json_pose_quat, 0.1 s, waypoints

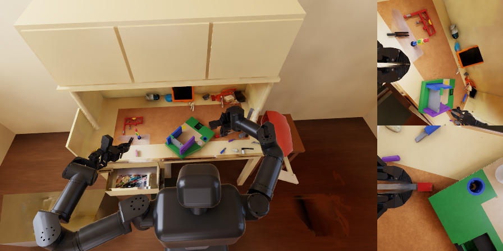R 567 -230 15, 0 3 -100, 96 27 1, 12. L 411 373 202, 65 -49 -58, -60 -80 1, 0. Camera -165 36 1249, 55 -2 -83, -5 -100 -1
{"right": {"position": [0.567, -0.230, 0.015], "rotation": [0.008, -0.603, -0.798, -0.012], "gripper": 0.012}, "left": {"position": [0.411, 0.373, 0.202], "rotation": [0.148, 0.842, -0.280, 0.436], "gripper": 0.000}}

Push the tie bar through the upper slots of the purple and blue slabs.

{"right": {"position": [0.566, -0.231, 0.021], "rotation": [0.009, -0.600, -0.799, -0.013], "gripper": 0.000}, "left": {"position": [0.412, 0.374, 0.203], "rotation": [0.147, 0.843, -0.279, 0.436], "gripper": 0.001}}
